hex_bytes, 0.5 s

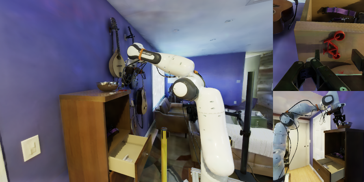R -105 62 913, -38 92 13, -32 0 -95, 59. Camera 702, 0 12 99, 100 4 0

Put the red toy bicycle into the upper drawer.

7FD8008D17F78017FD50A
